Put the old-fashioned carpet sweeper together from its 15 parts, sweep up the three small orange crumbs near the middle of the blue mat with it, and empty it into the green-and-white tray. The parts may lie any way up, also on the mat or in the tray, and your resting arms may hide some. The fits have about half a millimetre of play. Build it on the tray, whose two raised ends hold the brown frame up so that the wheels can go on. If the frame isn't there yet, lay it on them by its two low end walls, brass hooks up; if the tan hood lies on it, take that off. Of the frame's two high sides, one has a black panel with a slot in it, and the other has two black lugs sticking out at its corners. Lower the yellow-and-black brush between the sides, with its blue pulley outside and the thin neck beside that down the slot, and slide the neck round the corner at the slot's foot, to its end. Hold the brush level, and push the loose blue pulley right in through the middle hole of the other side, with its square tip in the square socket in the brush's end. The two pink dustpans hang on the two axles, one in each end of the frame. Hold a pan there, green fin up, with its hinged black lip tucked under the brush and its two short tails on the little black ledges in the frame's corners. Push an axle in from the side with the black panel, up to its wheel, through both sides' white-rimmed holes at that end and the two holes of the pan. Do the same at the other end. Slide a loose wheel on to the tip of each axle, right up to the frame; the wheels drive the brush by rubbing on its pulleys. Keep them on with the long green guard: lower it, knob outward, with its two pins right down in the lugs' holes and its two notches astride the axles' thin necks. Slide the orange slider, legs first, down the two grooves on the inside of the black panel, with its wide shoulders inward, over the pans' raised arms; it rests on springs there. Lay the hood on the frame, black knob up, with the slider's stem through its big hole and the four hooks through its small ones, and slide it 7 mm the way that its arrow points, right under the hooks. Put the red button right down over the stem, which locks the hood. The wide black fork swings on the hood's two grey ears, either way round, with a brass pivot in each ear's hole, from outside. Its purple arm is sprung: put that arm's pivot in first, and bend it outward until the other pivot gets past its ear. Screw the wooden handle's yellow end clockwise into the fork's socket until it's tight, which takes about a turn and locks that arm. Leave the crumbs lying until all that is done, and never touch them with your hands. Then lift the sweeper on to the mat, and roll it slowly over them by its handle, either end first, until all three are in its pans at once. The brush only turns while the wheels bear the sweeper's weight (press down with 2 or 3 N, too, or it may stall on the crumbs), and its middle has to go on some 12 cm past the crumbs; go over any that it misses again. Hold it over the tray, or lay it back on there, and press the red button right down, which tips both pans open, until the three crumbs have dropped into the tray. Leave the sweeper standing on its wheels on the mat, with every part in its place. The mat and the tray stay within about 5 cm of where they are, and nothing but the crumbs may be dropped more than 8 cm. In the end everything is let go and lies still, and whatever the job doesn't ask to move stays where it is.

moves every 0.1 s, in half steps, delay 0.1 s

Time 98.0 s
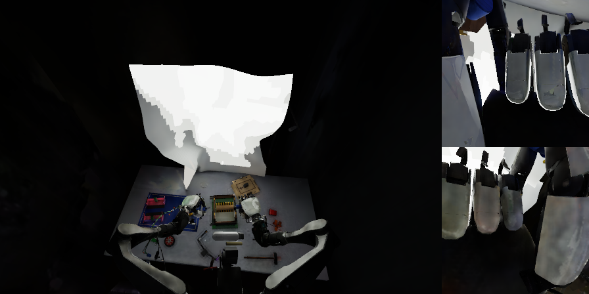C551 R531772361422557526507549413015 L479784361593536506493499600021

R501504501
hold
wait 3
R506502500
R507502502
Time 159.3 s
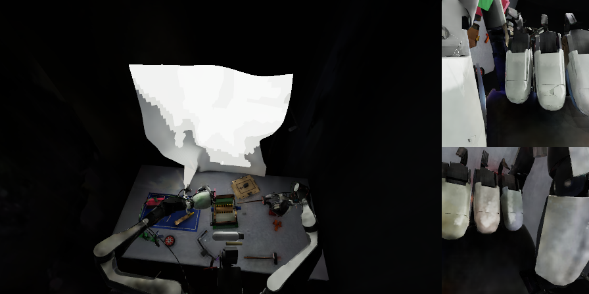C551 R575786379445544571496414550018 L481749370517594530598482500011

L499514501490496498493
L499508501
hold
hold
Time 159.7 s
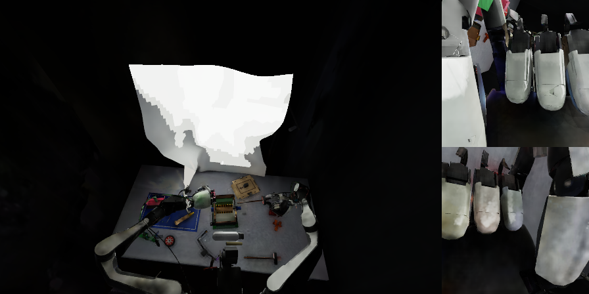C551 R575786379445544571496414550018 L480752370517595524598481505011

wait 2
R496496501501504504490
R490494501500506508490
R493496498500504506490
R492500497
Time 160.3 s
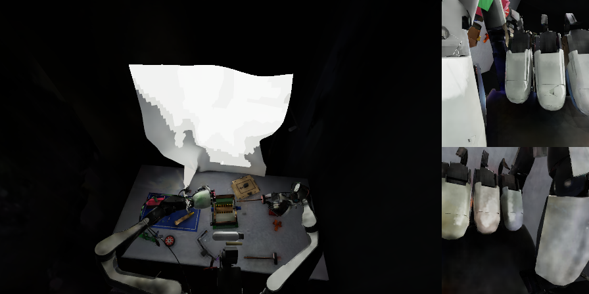C551 R574785379445541572500413550018 L480752370517595524598481504011

R487500498
R490500498
R494498500
hold
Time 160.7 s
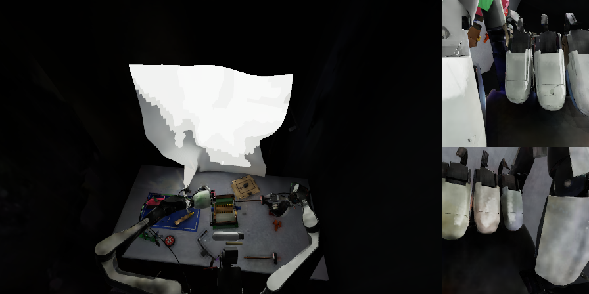C551 R573785378445542572500414550018 L480752370517595524598481504011

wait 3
R496500501
R494502503
R494502503
R494502503
R497502503
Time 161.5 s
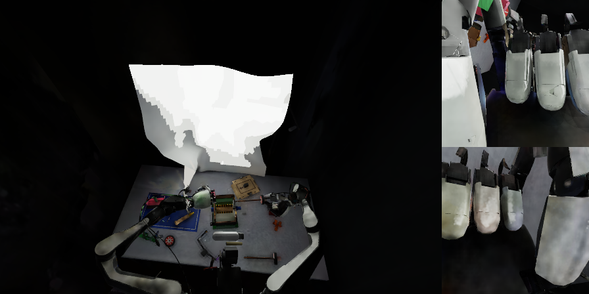C551 R573785379445542573500413550018 L480752370517595524598481504011

hold
hold
hold
hold
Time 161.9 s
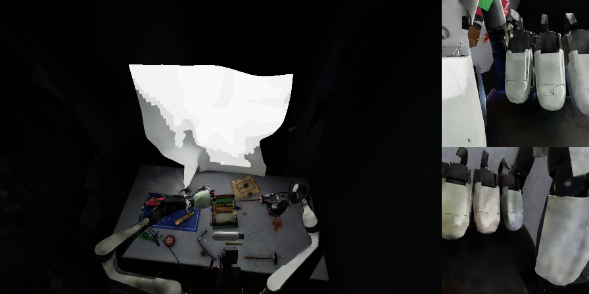C551 R572785379445542573500413550018 L480752370517595524598481504011

R501502499
R502502496
hold
hold
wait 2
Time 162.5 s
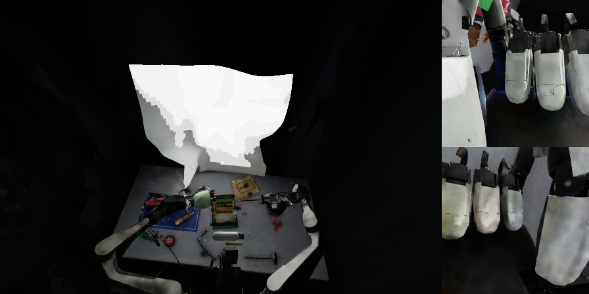C551 R572785379445541573500413550018 L480752370517595524598481504011

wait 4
R506500500
R511500498
R511502498497498500490
R503502500
R493498504500502497490
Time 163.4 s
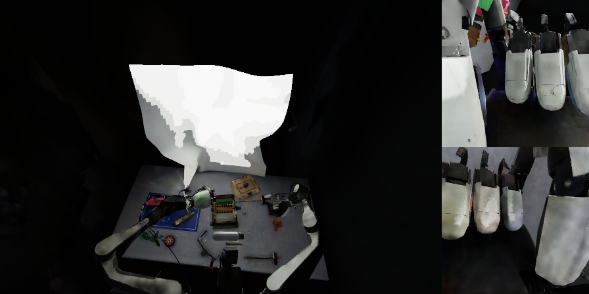C551 R574785378445542572500414551018 L480752370517595524598481504011

R489498502
R487496501
R496498501
hold
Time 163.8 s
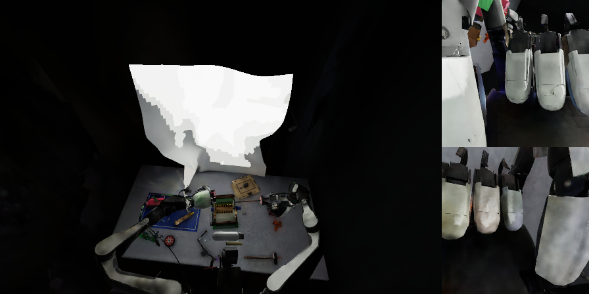C551 R572785378445543572499414551018 L480752370517595524598481504011

hold
R498498504
R497498506
R497498503
hold
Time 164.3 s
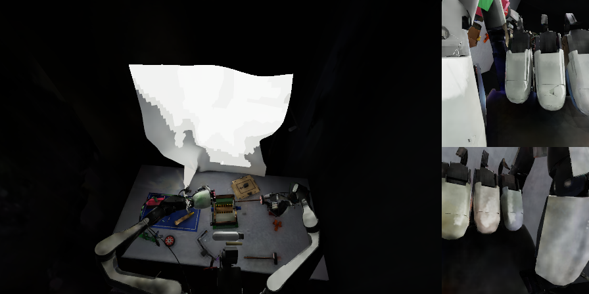C551 R573785379446542572499414550018 L480752370517595524598481504011

hold
hold
R496500501 L521480511502500496493
R493500501 L539460522503500492493
R492498500 L545450526506500489493
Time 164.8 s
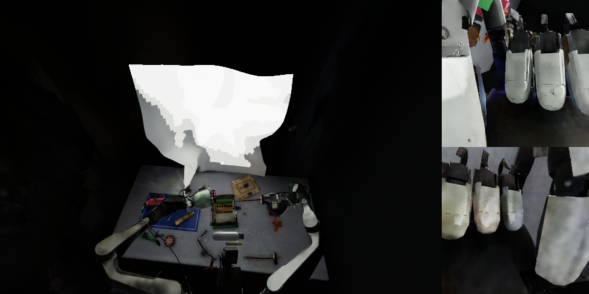C551 R572785379446543573499414550018 L483749371519595524598480504011

R490500498 L557460527502502490493
R490500498 L567474526496502496493
R493500498 L561480523497502497493
L564502517494502500493
